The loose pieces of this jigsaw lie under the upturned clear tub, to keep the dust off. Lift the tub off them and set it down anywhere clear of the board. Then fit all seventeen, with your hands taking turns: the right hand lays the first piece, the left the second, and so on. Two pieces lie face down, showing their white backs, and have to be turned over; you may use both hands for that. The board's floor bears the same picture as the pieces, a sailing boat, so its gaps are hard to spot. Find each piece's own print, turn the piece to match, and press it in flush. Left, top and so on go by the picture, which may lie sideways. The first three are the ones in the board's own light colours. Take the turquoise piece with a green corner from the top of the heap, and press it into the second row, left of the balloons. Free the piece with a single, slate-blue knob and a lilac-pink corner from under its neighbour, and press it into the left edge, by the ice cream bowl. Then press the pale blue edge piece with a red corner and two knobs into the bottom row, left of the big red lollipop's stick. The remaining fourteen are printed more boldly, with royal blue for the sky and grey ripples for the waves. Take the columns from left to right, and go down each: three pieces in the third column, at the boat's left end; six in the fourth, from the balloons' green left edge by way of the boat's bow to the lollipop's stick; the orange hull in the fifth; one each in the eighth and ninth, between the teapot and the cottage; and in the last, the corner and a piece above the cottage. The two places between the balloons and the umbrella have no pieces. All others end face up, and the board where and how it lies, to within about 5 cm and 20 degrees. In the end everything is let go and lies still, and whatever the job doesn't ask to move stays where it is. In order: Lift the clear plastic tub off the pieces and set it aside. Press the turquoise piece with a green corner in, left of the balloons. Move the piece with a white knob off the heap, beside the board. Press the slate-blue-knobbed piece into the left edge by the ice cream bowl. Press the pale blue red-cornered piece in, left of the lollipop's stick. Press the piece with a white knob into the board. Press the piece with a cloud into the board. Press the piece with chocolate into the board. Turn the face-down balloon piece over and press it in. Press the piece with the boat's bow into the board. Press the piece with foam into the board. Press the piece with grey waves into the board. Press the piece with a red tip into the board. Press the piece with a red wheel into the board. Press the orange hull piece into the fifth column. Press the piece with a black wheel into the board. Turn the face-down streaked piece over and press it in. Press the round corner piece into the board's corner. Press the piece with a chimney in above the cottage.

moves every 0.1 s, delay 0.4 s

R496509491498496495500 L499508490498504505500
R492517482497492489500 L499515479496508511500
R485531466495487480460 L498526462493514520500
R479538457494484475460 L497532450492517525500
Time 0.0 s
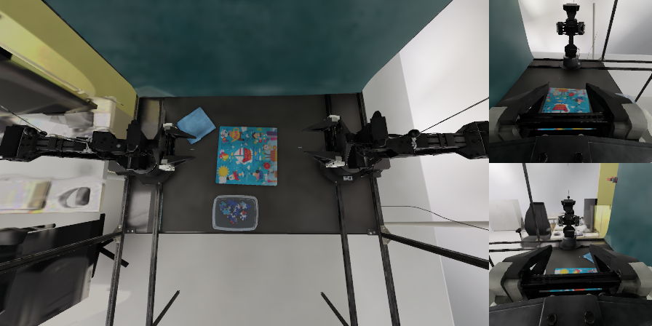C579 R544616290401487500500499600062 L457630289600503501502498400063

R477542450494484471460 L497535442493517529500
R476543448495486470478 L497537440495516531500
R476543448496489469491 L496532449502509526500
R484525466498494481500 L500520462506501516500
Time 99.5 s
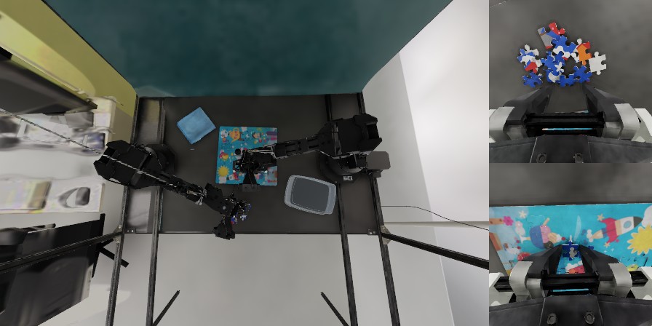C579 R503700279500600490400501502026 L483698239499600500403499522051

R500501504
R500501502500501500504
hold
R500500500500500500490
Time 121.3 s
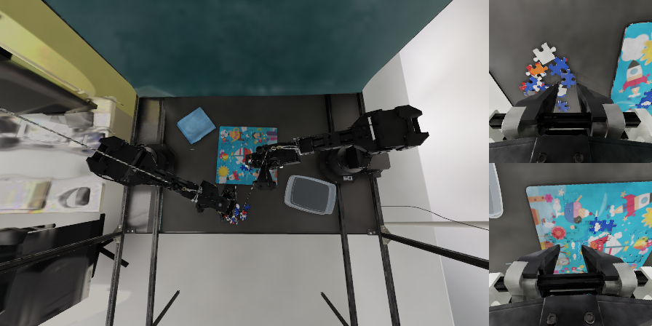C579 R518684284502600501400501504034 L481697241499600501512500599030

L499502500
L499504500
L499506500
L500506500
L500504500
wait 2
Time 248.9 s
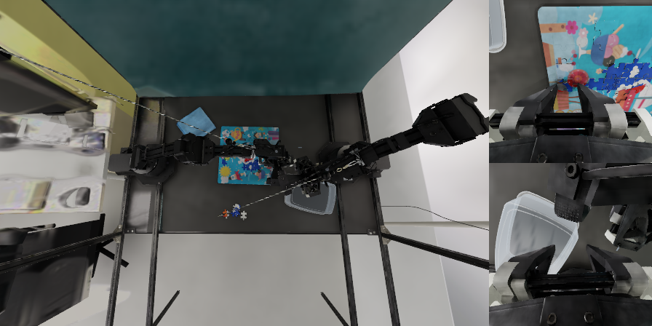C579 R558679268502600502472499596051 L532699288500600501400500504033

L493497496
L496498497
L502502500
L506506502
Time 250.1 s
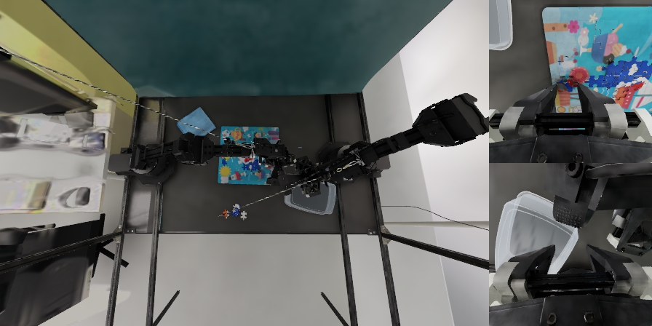C579 R558679268502600502472499596051 L533697288502600501400502504033

hold
hold
hold
L500497500
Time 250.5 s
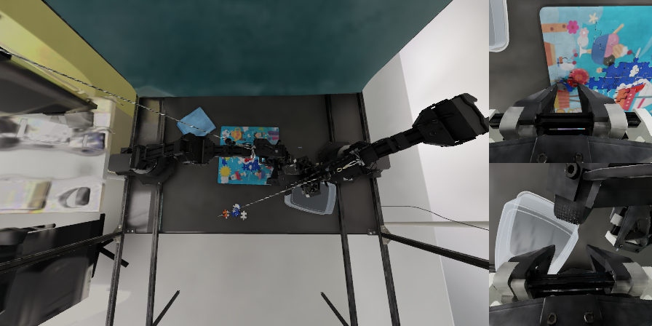C579 R558679268502600502472499596051 L532699288501600501400501504033

L500493500
L496495498
L492498496
L493497497
L497492498
L503495501
L508498504
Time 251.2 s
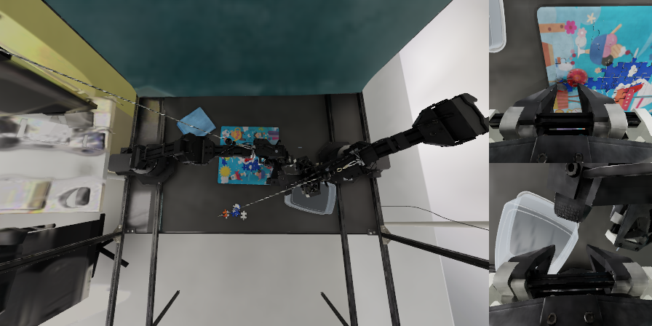C579 R558679268502600502472499596051 L531700288499600501400499504033

L506500504
L503501502
L501499502
L501499502
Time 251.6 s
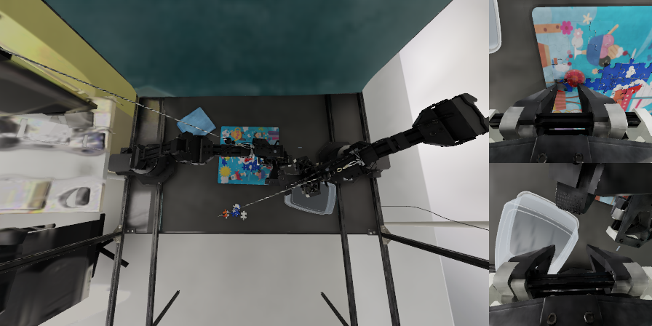C579 R558679268502600502472499596051 L530700288500600501400500504033

L501498502
L500499502
hold
hold
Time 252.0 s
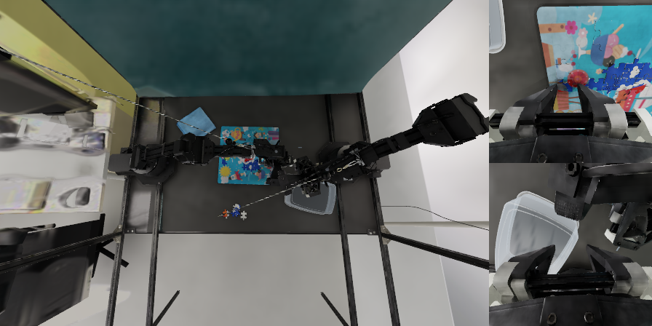C579 R558679268502600502472499596051 L532700288500600501400500504033

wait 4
L500496499
L500492500
L496492497
L494493494
L495493494
L498491495
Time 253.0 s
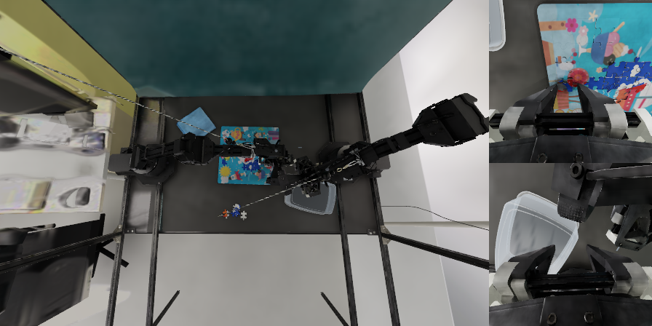C579 R558679268502600502472499596051 L532700289500600501400500504033

L504494499
L509498502
L508499501
L504503500
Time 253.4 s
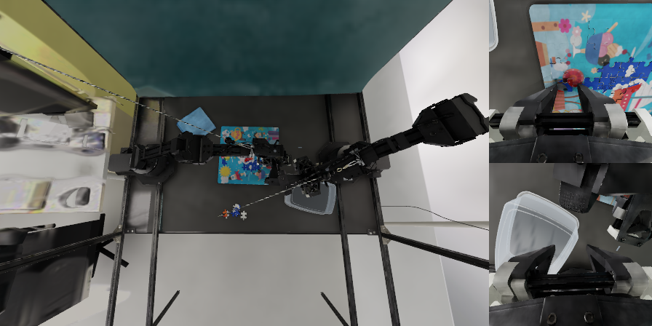C579 R558679268502600502472499596051 L530700289499600501400499504033

L501502500
hold
hold
L501501499
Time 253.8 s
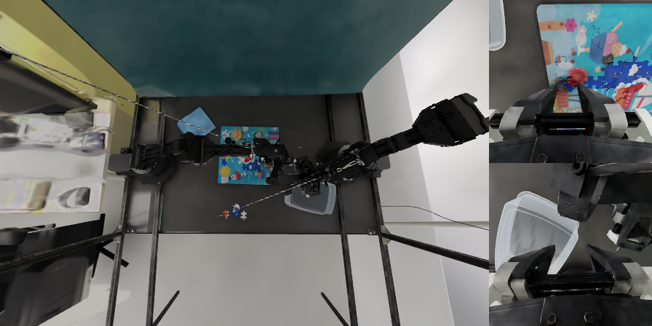C579 R558679268502600502472499596051 L532699289501600501400501504033

hold
hold
hold
hold
L500497500
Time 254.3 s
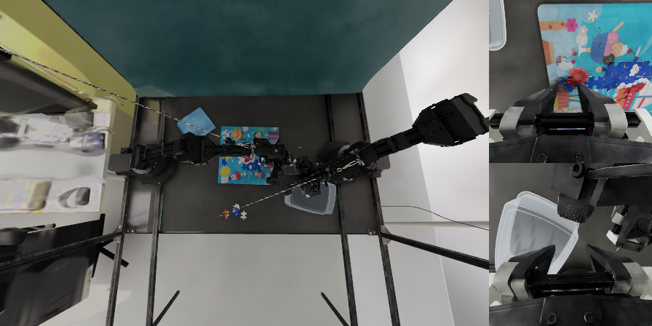C579 R558679268502600502472499596051 L532699289501600501400501504033

L500494500
L496494496
L492496493
L493495493
L497491495
L503495498
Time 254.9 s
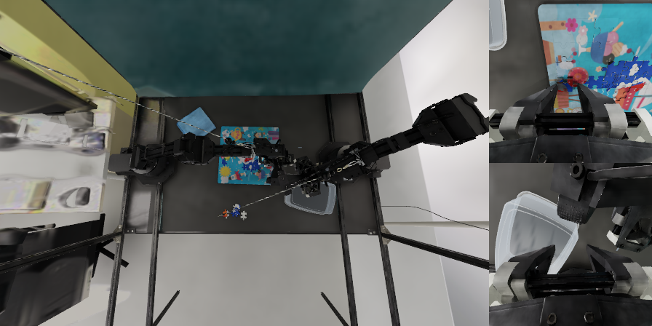C579 R558679268502600502472499596051 L532699289500600501400500504033

L507498501
L506499500
L502502499
hold
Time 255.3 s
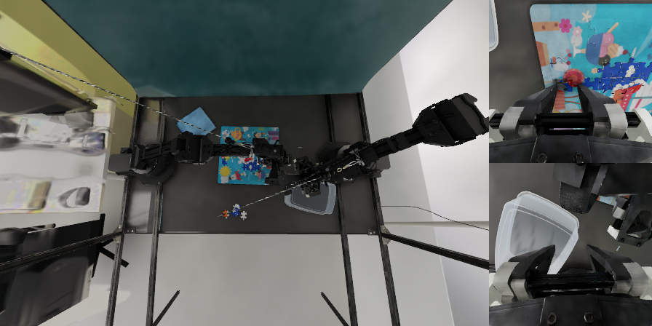C579 R558679268502600502472499596051 L530700289500600501400500504033

hold
hold
L500500499500500501514
L500500499500500500509
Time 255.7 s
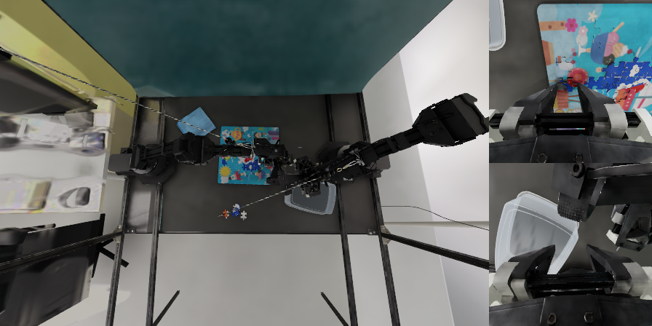C579 R558679268502600502472499596051 L532700289501600501400501504033

hold
hold
hold
L499498499
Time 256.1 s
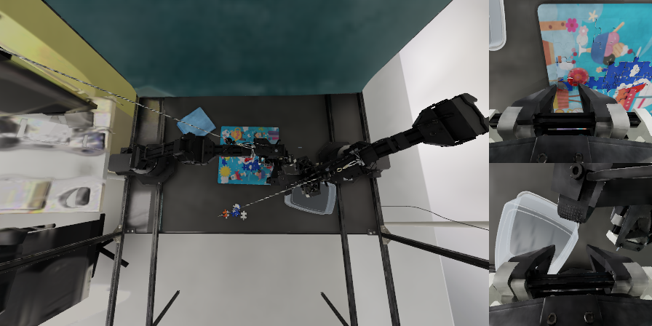C579 R558679268502600502472499596051 L532700289500600501400500504039

L500498500
L500498500
hold
L500498500
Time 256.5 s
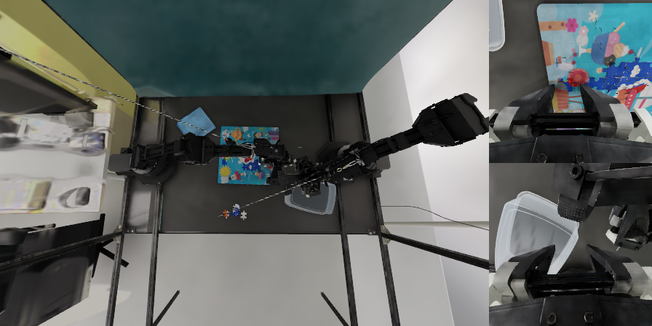C579 R558679268502600502472499596051 L532700289500600501400500504042

L501498500
hold
L501498500
hold
hold
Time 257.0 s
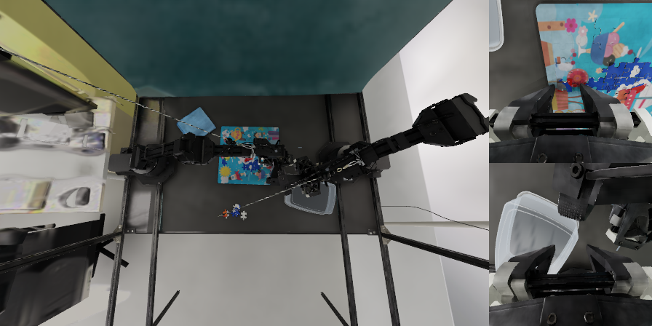C579 R558679268502600502472499596051 L532700289500600501400500504041

L501498500
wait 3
L501493500
L500488500
L500490500
L501494500
L504495500
L505496500499499498500
L503502499499499500465
L501506500499500501465
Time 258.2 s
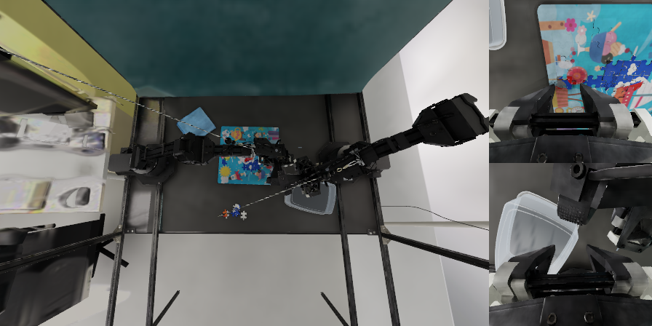C579 R558679268502600502472499596051 L532698289500600501400500504041

L499508500500500501480
L498511500
L497510500
L497508500
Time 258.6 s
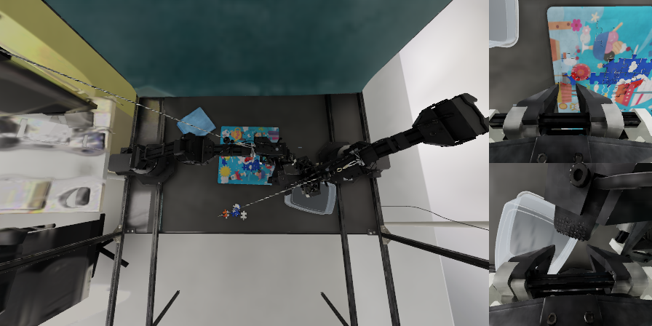C579 R558679268502600502472499596051 L534695288503600500400503504018

L498506501
L498509500
L498512500
L499513500
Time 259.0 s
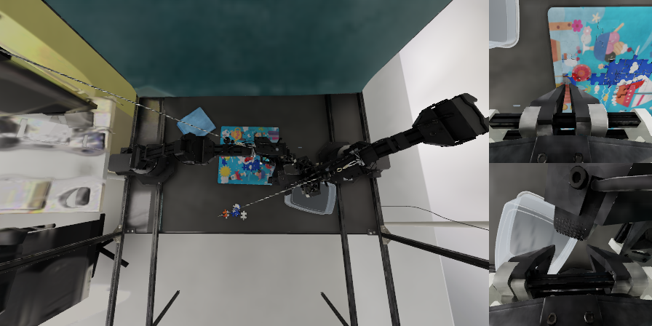C579 R558679268502600502472499596051 L534695288503600500400503504004

L499512500
L499509500
L499507500
L502506498
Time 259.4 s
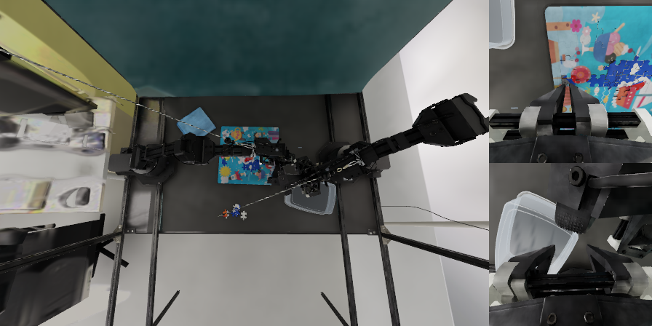C579 R558679268502600502472499596051 L533697288502600500400502504004

L504505496
L504501497
L503499498
L502499498
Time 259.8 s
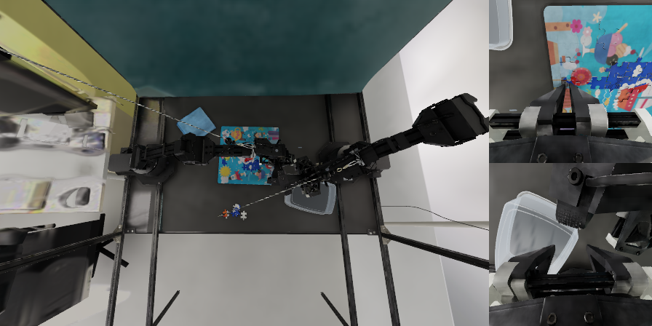C579 R558679268502600502472499596051 L533699288502600500400502504004

L502499498
L501499498
L501499498
L501497498
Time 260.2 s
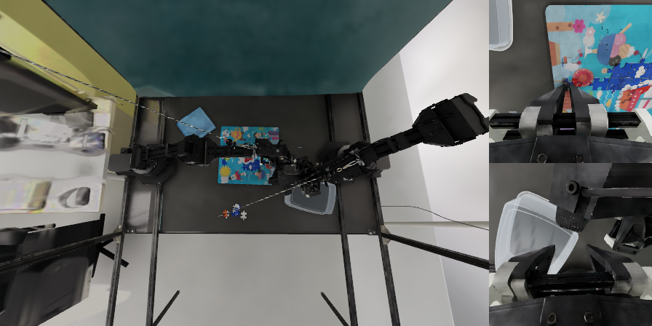C579 R558679268502600502472499596051 L534700288501600500400501503004

L501497498
L499492500
L496488502
L496489502
L500488501
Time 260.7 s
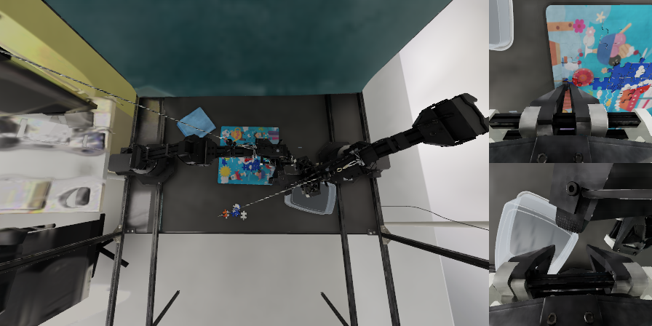C579 R558679268502600502472499596051 L534700288501600500400501503004

L502492501500500498540
L502495500500500497540
L501495500500500497526
L501492500500500498507
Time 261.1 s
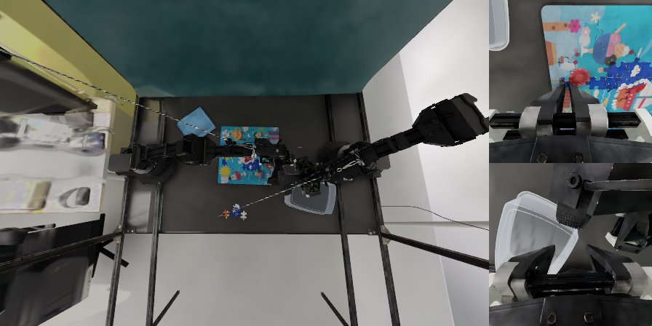C579 R558679268502600502472499596051 L533699288500600500400500503004

L502490500
L502490500
L503490500
L502492500
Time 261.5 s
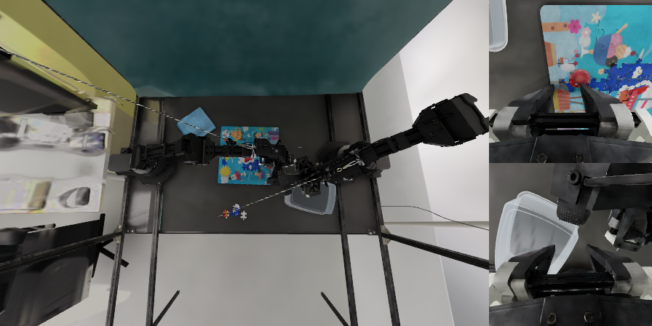C579 R558679268501600502472499596051 L533700288501600500400501503043

L502492500
L502493500
L501496500
L501497500
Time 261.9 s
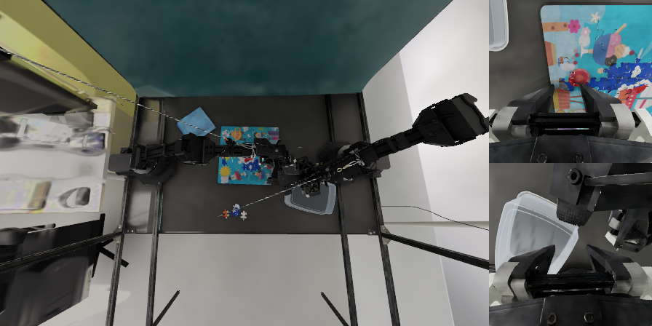C579 R558679268501600502472499596051 L533700288501600500400501503044

L501497500
hold
hold
hold
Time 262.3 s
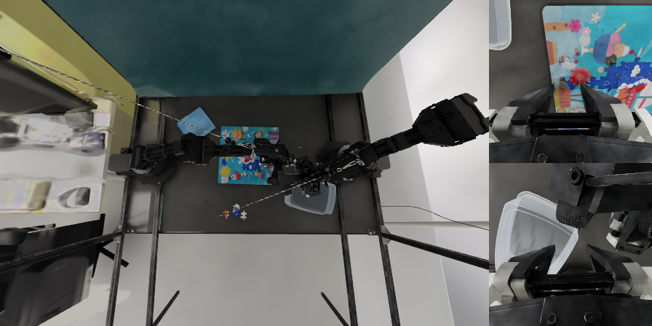C579 R558679268501600502472499596051 L533699288502600500400502503044

hold
hold
L500499500
L500499500
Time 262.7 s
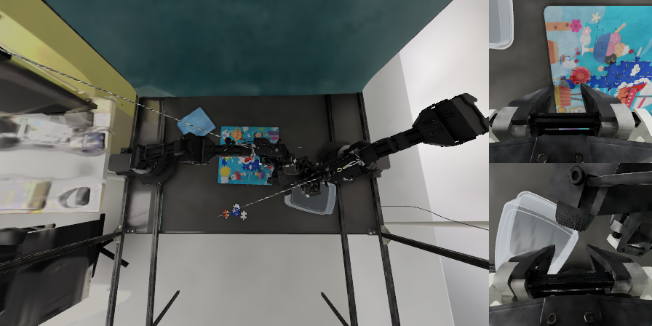C579 R558679268501600502472499596051 L533698288502600500400502503044

L496501501500500502500
L493505501500500504500
L493507501500500504500
L495507501
L497510501
L498513501
L498512501
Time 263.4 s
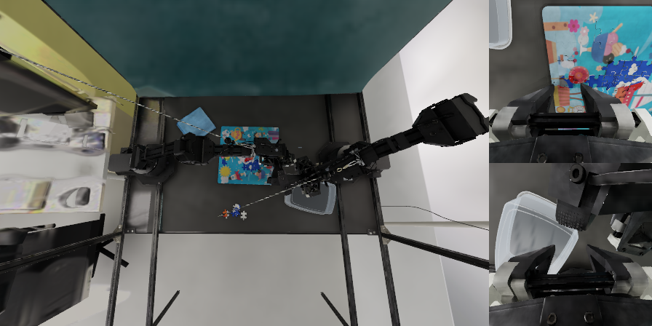C579 R558679268501600502472499596051 L532698288501600500400501503044

L497511501
L496511501500500502489
L496512501500500502489
L496510501500500502494
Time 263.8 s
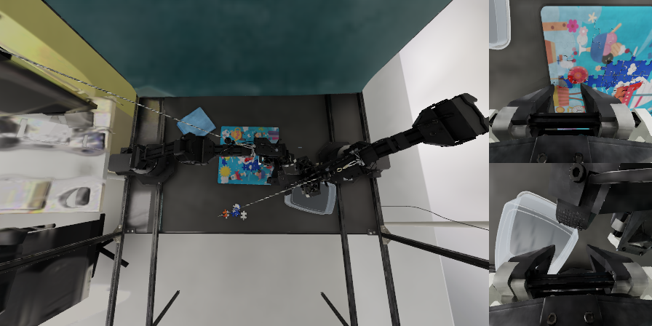C579 R558679268501600502472499596051 L532698288501600500400501503044

L497508501
L498506500
L498505500
L498504500
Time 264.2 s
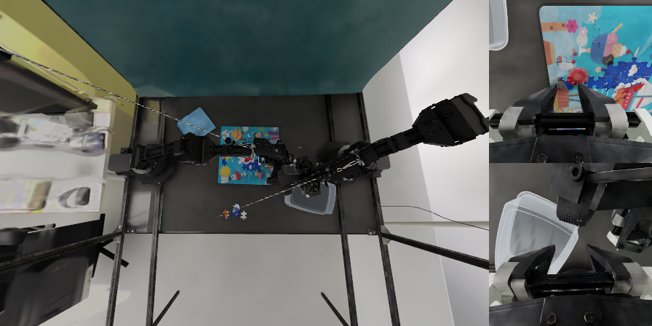C579 R558679268501600502472499596051 L532699288500600500400500503034

L499504500
L500501500500500501514
L500498500500500500514
L504495500500500498508
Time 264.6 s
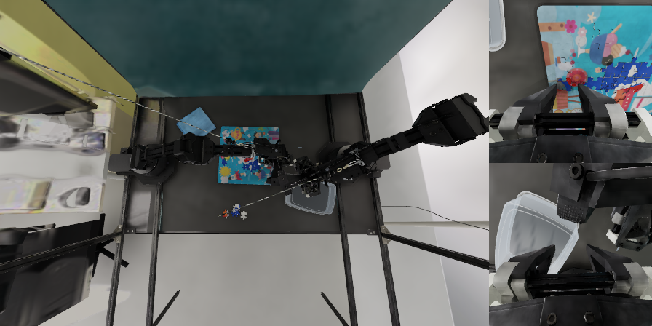C579 R558679268501600502472499596051 L532700288500600500400500503034

L509492500500500495500
L508493500500500496500
L506494500500500497500
L503494500
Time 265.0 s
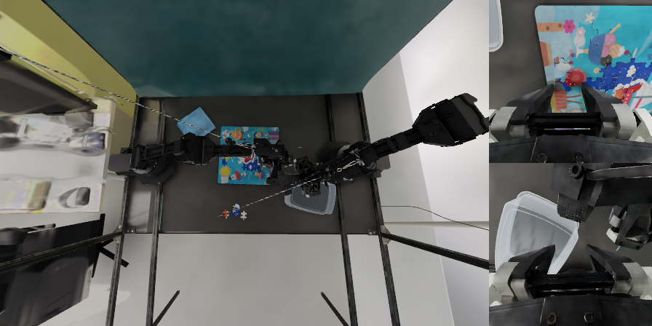C579 R558679268501600502472499596051 L531700288499600500400499503046

L503495500
L503495500
L503494500
L502496500
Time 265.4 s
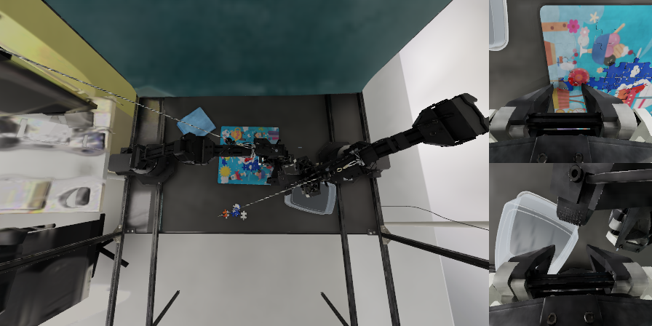C579 R558679268501600502472499596051 L532699288501600500400501503047

L501497499
L501497499
L500498500
L500498500
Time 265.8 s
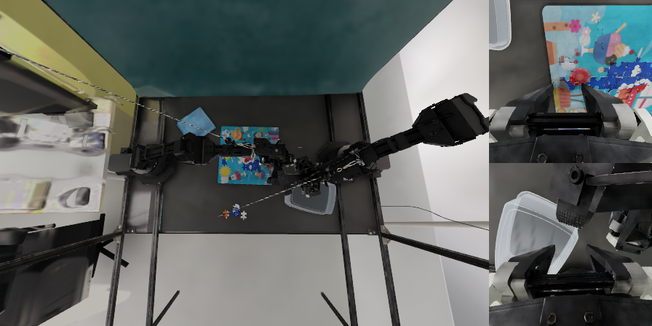C579 R558679268501600502472499596051 L533699288502600500400502503047

L501497500
L500498500
L500498500
L500498500
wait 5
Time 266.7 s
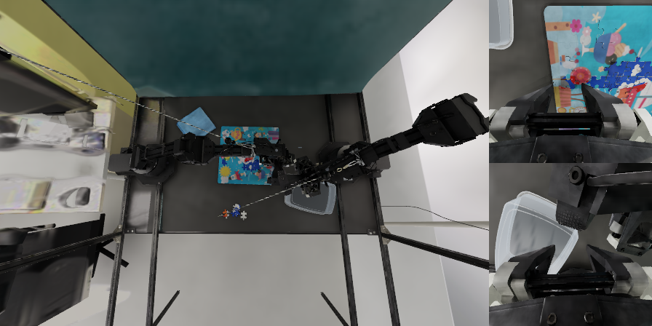C579 R558679268501600502472499596051 L533698288503600500400503503047

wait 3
L500497500
L500494500
L501495504
L502495508
L502496513
L502499517
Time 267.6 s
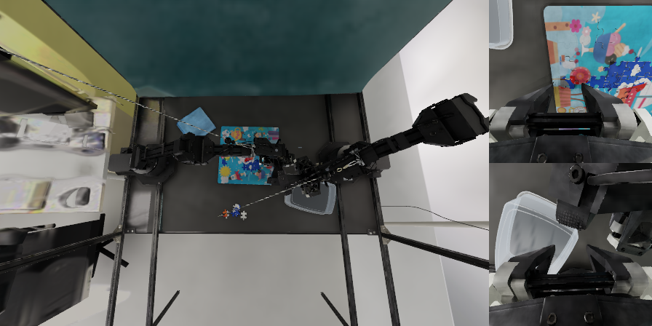C579 R558679268501600502472499596051 L533698288502600500400502503047

L502499516
L502500513
L502500508500500500467
L501501503500500500467
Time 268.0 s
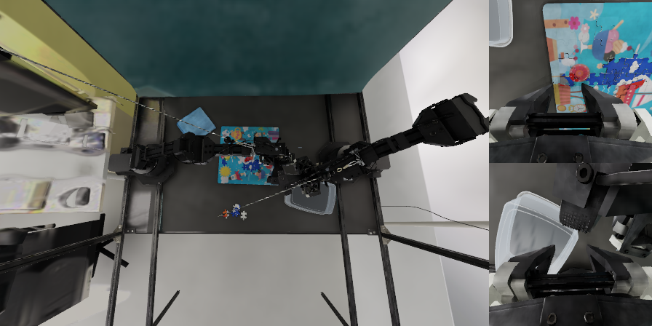C579 R558679268501600502472499596051 L533697290502600500400502504047

L501503502500500500480
L500505502
L500505502
L500505502
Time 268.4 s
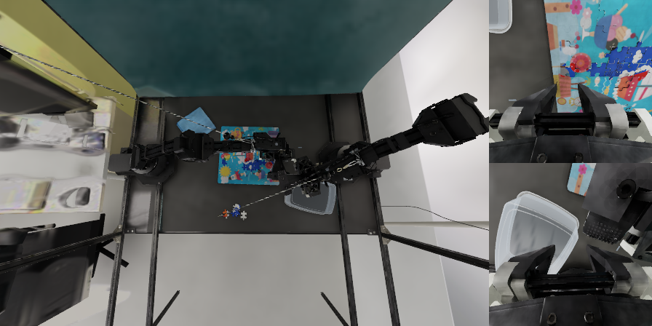C579 R558679268501600502472499596051 L533696293503600500400503503026

L500504502
L500508501
L500512501
L499515501
L497517500
L497514500
L497510500
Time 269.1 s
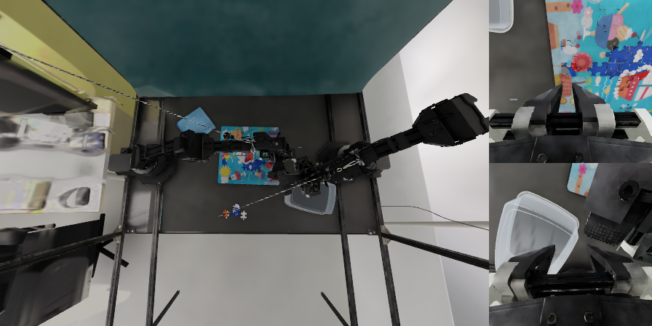C579 R558679268501600502472499596051 L534695294503600500400503504015

L497508500
L497508500
L498507500
L498506500
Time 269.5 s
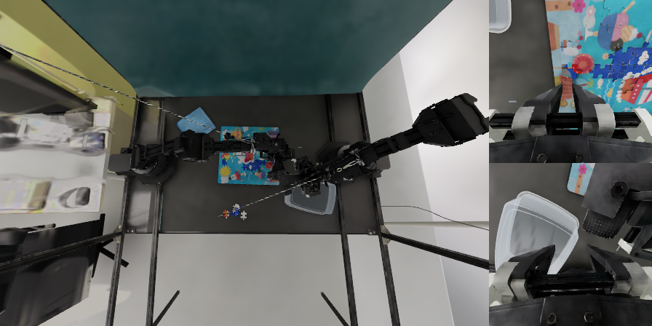C579 R558679268501600502472499596051 L534698294504600500400504504015

L498506500
L499503500
L499502500
hold
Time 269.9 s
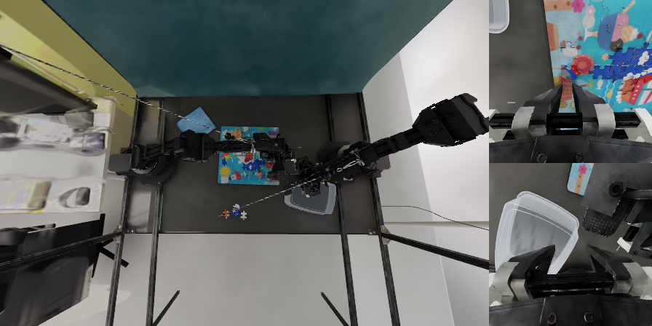C579 R558679268501600502472499596051 L534699294504600500400504504015

hold
hold
hold
hold
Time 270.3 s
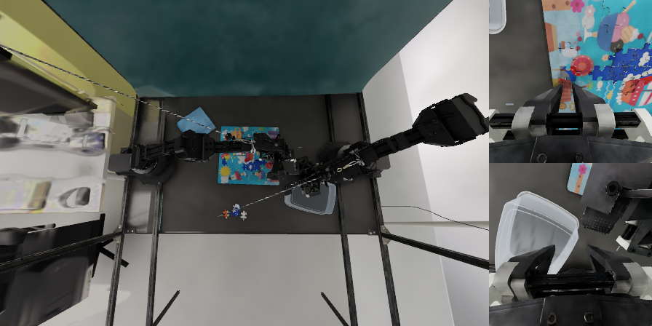C579 R558679268501600502472499596051 L534699294503600500400503504015

L500500501
L500501501
L500502501
hold
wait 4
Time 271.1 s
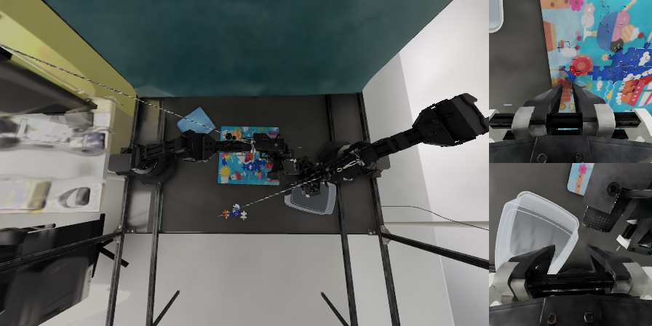C579 R558679268501600502472499596051 L533700294503600500400503503015

hold
L500500499
L500502498
L500501496
L499501494500500501500
L499501494
L500500495
L500495495
